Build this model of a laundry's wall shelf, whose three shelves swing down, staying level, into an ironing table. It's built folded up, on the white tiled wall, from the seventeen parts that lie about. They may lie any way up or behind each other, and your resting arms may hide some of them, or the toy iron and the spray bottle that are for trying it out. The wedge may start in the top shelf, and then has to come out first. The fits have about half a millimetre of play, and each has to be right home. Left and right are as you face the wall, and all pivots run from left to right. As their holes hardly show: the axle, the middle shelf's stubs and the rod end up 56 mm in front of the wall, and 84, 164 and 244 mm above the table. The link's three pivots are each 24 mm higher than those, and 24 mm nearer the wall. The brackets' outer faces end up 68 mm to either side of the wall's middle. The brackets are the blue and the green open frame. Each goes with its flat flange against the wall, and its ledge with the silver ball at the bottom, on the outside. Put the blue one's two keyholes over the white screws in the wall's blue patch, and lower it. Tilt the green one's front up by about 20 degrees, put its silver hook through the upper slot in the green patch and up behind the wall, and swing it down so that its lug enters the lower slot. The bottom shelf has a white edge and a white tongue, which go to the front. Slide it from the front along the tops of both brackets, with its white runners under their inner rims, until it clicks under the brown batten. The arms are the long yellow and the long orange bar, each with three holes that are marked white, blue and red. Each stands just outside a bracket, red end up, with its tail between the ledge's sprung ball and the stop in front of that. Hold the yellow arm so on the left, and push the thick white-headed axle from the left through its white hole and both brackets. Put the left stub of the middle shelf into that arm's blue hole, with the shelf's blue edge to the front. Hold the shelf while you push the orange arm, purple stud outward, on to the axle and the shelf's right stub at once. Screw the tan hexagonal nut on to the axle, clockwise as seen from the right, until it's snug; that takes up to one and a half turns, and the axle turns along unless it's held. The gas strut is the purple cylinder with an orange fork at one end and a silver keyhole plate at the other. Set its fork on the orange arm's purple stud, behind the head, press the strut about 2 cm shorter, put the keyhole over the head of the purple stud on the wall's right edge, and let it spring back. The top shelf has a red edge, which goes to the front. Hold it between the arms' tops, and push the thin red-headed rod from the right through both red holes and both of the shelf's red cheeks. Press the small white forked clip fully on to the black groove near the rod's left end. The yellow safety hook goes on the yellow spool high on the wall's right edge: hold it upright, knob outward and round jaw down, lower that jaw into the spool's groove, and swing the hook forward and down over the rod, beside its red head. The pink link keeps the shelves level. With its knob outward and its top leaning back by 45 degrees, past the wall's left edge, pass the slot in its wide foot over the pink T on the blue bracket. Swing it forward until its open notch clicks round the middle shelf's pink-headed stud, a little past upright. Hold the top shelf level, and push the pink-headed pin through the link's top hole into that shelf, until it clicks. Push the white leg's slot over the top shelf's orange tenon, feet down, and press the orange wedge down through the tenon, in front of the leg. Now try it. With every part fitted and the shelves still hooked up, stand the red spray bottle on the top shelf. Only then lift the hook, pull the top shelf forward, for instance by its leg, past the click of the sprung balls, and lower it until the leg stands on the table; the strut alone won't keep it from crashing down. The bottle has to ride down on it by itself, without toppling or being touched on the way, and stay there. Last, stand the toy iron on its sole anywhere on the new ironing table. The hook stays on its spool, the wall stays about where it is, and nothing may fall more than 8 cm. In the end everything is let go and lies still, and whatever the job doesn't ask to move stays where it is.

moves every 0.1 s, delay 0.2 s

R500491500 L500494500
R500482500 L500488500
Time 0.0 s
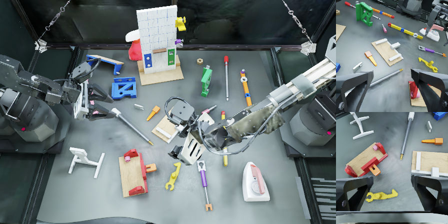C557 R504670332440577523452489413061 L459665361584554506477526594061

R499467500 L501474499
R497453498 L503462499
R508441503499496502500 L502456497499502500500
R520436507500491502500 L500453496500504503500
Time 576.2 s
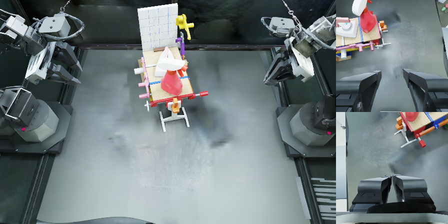C557 R565632358443582493484480403000 L444625359560580500501500600034

R500485497511494503500
R498491502505498502500
R496496505
R495497504
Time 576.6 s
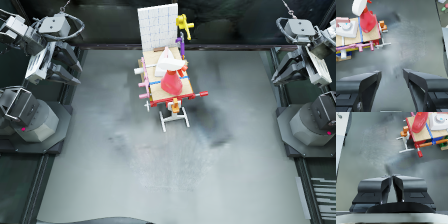C557 R567626354441581500498498400000 L444625359560580500501500600034

R495497503
R495497504
R496497503
R497498502
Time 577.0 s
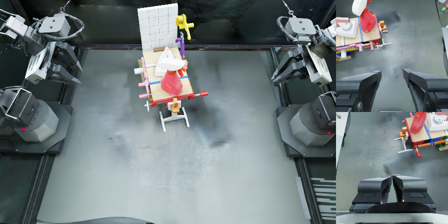C557 R567626355441581501498499400000 L444625359560580500501500600034

hold
hold
hold
hold
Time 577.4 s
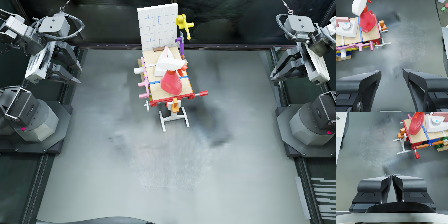C557 R566625356440580501497499400000 L444625359560580500501500600034

R500501500500500500535
R501500500500500500535
R501500500500500500525
R501501500500500500506
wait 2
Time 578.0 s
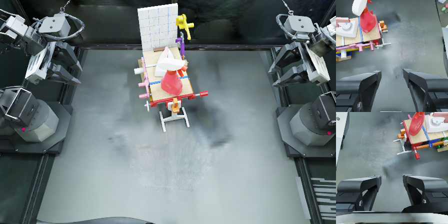C557 R566625356440580501497499400034 L444625359560580500501500600034

hold
hold
hold
hold
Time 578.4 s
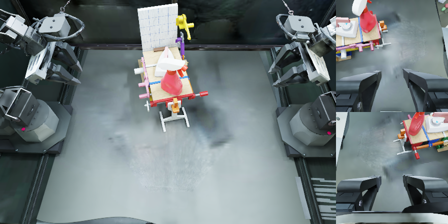C557 R566625356440580502497499400034 L444625359560580500501500600034

hold
hold
hold
hold
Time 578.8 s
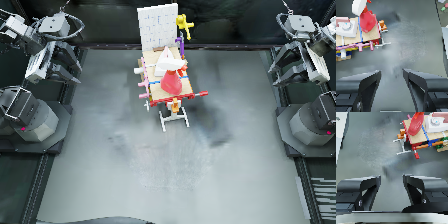C557 R566625356440580502497499400034 L444625359560580500501500600034

hold
hold
hold
hold
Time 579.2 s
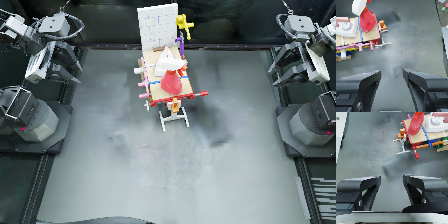C557 R566625356440580502497499400034 L444625359560580500501500600034

done
